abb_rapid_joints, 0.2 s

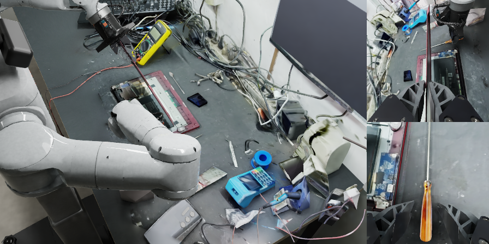R joints -2 -57 -32 -122 146 -5 -64, 313 -60 23, 27 2 -96, 8 -100 0, 43. L joints 37 0 -39 -122 -33 14 -55, 370 188 241, 30 -58 -76, -92 2 -38, 3. Camera 84 -673 1001, 31 55 -77, 87 -49 0
T_ROB_R: MoveAbsJ [-1.6,-56.5,-31.5,-121.5,145.9,-4.8,-64.2], vmax, fine, tool0;
T_ROB_R: g_MoveTo 43.4;
T_ROB_L: MoveAbsJ [37.1,-0.4,-39.1,-122.0,-32.9,13.9,-55.3], vmax, fine, tool0;
T_ROB_L: g_MoveTo 3.0;

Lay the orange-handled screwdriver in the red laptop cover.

T_ROB_R: MoveAbsJ [-2.8,-57.3,-32.0,-119.8,145.6,-4.5,-63.3], vmax, fine, tool0;
T_ROB_R: g_MoveTo 0.0;
T_ROB_L: g_MoveTo 0.0;
